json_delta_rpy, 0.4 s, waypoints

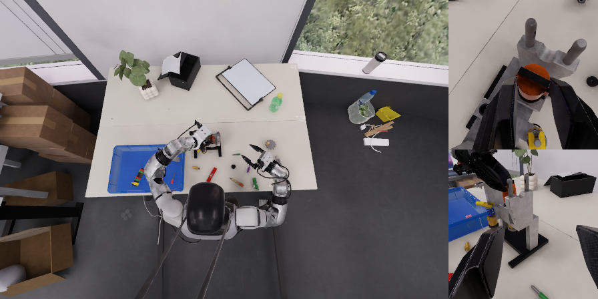R 283 -154 196, 60 80 -7, 80 -60 -1, 59. L 343 20 183, 42 -57 -70, -82 -58 -1, 26. Camera 19 -43 1053, 30 0 -95, 3 -100 1

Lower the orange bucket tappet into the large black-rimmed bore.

{"right": {"position": {"x": 0.0, "y": 0.0, "z": 0.1}, "rotation": {"roll": 0.1, "pitch": 0.1, "yaw": 0.0}, "grip": 0.72}, "left": {"position": {"x": 0.0, "y": 1.2, "z": -3.5}, "rotation": {"roll": 0.0, "pitch": 0.1, "yaw": 0.6}, "grip": 0.15}}
